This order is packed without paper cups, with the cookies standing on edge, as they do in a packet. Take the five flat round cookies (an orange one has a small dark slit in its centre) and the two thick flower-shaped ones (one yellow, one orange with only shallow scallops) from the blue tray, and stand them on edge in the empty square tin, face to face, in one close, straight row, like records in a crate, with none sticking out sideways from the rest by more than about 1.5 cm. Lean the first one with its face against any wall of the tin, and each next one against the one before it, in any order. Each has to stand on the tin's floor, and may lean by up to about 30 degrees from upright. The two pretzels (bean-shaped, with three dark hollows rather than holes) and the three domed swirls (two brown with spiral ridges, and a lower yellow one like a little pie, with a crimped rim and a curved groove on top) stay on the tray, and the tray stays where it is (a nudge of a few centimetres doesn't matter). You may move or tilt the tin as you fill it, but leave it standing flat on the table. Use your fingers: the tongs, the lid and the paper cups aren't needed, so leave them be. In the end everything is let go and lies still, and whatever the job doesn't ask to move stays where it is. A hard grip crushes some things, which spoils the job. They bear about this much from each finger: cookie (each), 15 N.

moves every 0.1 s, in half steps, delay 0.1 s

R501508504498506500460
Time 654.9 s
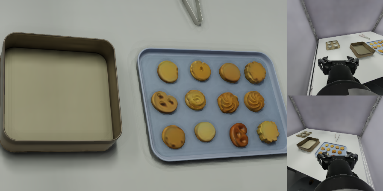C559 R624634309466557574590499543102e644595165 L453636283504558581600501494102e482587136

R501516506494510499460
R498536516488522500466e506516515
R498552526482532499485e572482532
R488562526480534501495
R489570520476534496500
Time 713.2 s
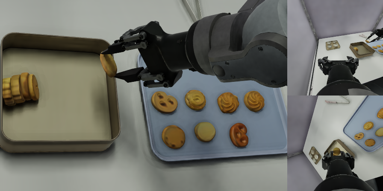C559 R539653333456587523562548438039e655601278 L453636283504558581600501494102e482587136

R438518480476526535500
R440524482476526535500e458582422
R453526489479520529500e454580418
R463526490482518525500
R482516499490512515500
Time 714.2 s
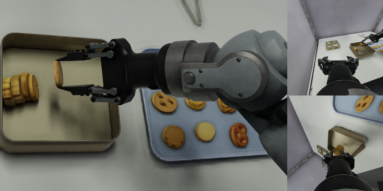C559 R522658328434573519528547416039e644621258 L453636283504558581600501494102e482587136

R502502502
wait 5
R496514499
R494526499
R490548496
R485560494e467526466
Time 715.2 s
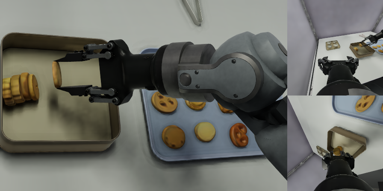C559 R522661329434572519528548416039e642622257 L453636283504558581600501494102e482587136

R481558491e461528467
R477546492
R484524499
R488512496
R488504496
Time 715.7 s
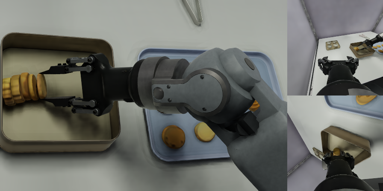C559 R518671328434573519528547416039e636626253 L453636283504558581600501494102e482587136

R490502496
R494502497500500500514
R496502499500500500508
R498502500500500500505
hold
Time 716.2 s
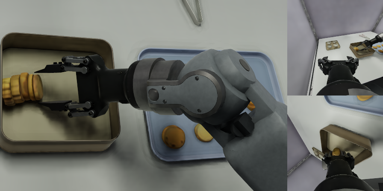C559 R516672328434573519528547416047e636626253 L453636283504558581600501494102e482587136

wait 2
R504488501
R510478502
R526452502510490489500
R540430506518480478500
R552420504525472472512
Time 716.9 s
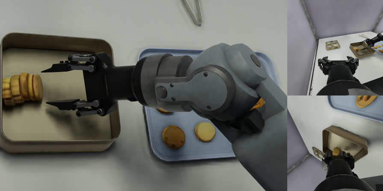C559 R520667328437576518534547419047e639624256 L453636283504558581600501494102e482587136

R559426497527470468512
R571446487528470466509e548456542
R576458482527470468500
R583478473525470468500
R586488471526470466500
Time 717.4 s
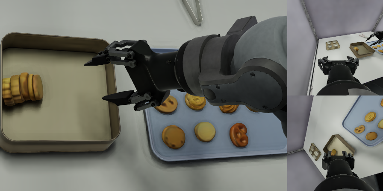C559 R538654326456587523566548443058e650613267 L453636283504558581600501494102e482587136

R584496467526470466500e569438515
R585496465525470468500e569434513
R588498465526470466500
R586498465524470465500
R583506464524470465500
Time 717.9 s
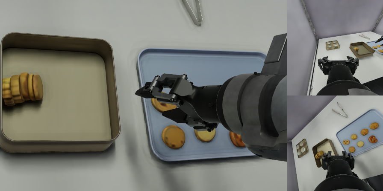C559 R560654319477591535590534473058e665600268 L453636283504558581600501494102e482587136

R583514464524470465500
R566542464521470467500e535468481
R554562468521472467500e521484483
R532566475517478472500
R517562480510482477500
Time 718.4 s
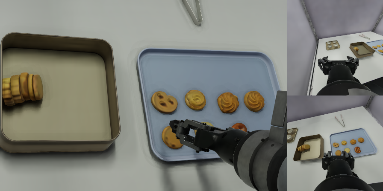C559 R576661314492585552600508502058e674593264 L453636283504558581600501494102e482587136

R506540489504488486500
R501524492501496494500
R498508498
R499504496
R502502498
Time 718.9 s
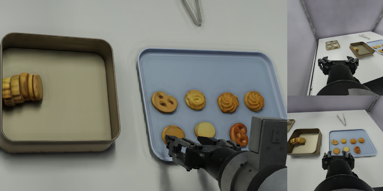C559 R577668312496583555600499509058e672595264 L453636283504558581600501494102e482587136

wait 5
R499512506
R498522514
R498532516
R498536514
R499528506
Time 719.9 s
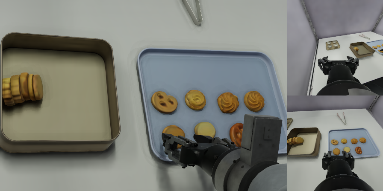C559 R577673314496583555600499509058e672596264 L453636283504558581600501494102e482587136

R500516502
R498506500500498500495
R496502499500498500495
R496500499500498500495
R498500500502500500495
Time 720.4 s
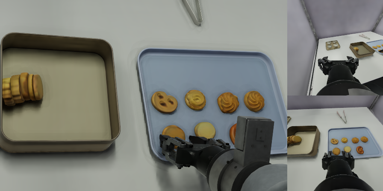C559 R578676315496584555600499509055e671596264 L453636283504558581600501494102e482587136

R498500500502500500495
R498502498500500500495
R498500500500500500495
R498498502500500500495
R500498502500500500495
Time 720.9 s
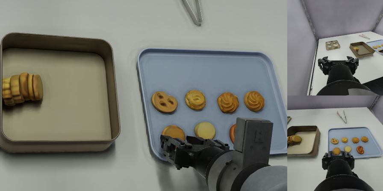C559 R577676314496583555600499509047e671597264 L453636283504558581600501494102e482587136

R502498502500500500495
R500500502500500500495
R500500500500500500495
hold
hold
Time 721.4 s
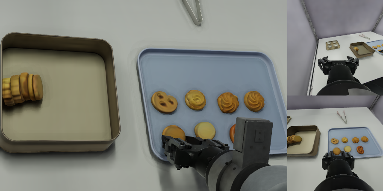C559 R577676314496583555600499509043e671597264 L453636283504558581600501494102e482587136

R500476500500502502508
R500454500497502504500
R483410507492512515500
R470380511484520526500
R456398521490516525500
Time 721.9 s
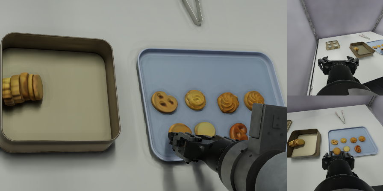C559 R576666313494587549600506503043e672595265 L453636283504558581600501494102e482587136

R460438524498512516500e478510523
R474480508497506506500
R489492506
hold
hold
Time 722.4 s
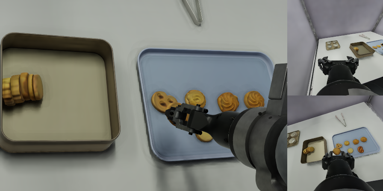C559 R570655316489588546599515495043e669595269 L453636283504558581600501494102e482587136

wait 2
R491498503497504506500
R483498505494508509500
R461498514486518522500
R442498519477524531500e482504522
R439496529476530535500e478504523
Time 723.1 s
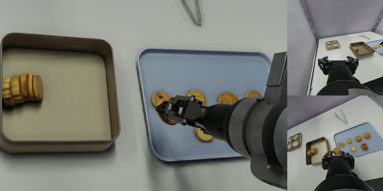C559 R564655317483590539596524485043e667596270 L453636283504558581600501494102e482587136

R438492537478532535500
R436496530476530535500
R435498528474530534500
R437500527474532534500
R435500526474532534500e473530494
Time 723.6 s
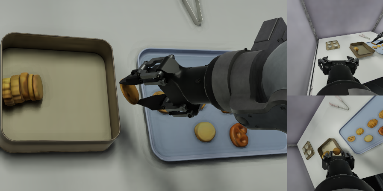C559 R547653324463589526576545454043e661601272 L453636283504558581600501494102e482587136

R436506522474530536500e470536485
R436510522474530534500
R439520515472530534500
R440522511474530534500
R457528503478526527500e449564437
